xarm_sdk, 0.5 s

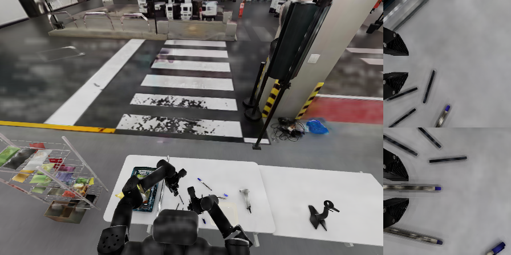R 376 -53 50, 29 11 -95, 37 -93 0, 27. L 455 100 101, -1 0 -100, -66 -75 0, 27. Camera -56 -59 1377, 70 3 -72, 5 -100 1
right.set_servo_cartesian([376.1, -53.0, 50.3, 179.9, -18.1, 21.6])
right.set_gripper_position(237)
left.set_servo_cartesian([454.6, 100.1, 101.4, 179.8, 0.2, -41.4])
left.set_gripper_position(239)

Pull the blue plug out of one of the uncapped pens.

right.set_servo_cartesian([374.9, -49.8, 39.9, 180.1, -17.9, 21.4])
right.set_gripper_position(170)
left.set_servo_cartesian([454.7, 100.1, 101.4, 179.8, 0.2, -41.4])
left.set_gripper_position(227)
